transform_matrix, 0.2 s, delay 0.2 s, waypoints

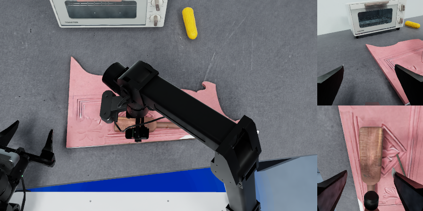R 268 -24 80, -1 -3 -100, 100 -5 -1, 77. L 230 253 110, 94 -25 -22, -27 -96 -8, 88. Camera -3 -4 850, 38 -9 -92, -3 -100 9
right matrix: 0.049 0.999 -0.008 0.268 0.998 -0.049 -0.028 -0.024 -0.028 -0.006 -1.000 0.080; gripper: 0.077
left matrix: 0.191 -0.274 0.943 0.230 -0.139 -0.958 -0.250 0.253 0.972 -0.083 -0.221 0.110; gripper: 0.088

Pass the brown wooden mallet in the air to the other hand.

right matrix: 0.052 0.999 -0.003 0.268 0.998 -0.052 -0.020 -0.024 -0.020 -0.002 -1.000 0.070; gripper: 0.078
left matrix: 0.191 -0.273 0.943 0.230 -0.139 -0.958 -0.250 0.253 0.972 -0.084 -0.221 0.110
